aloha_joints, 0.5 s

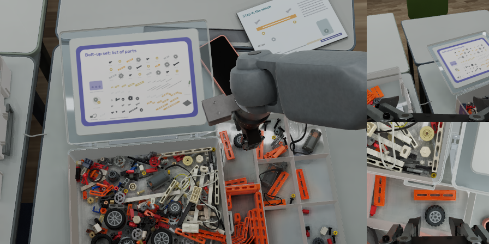R joints 43 80 -113 81 59 -27 -36, 479 -62 33, 0 0 -100, 98 21 0, 40. L joints 136 -49 -111 -124 -58 30 44, 304 438 322, 76 -31 -57, -39 -92 -1, 101. Camera 117 82 1223, 32 -2 -95, -6 -100 0
[2.373, -0.856, -1.943, -2.158, -1.015, 0.529, 0.775, 1.00, 0.754, 1.401, -1.969, 1.409, 1.038, -0.468, -0.632, 0.40]

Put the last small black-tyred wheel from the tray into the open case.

[2.373, -0.856, -1.943, -2.158, -1.015, 0.529, 0.775, 1.00, 0.714, 1.398, -1.953, 1.380, 1.011, -0.466, -0.639, 0.00]
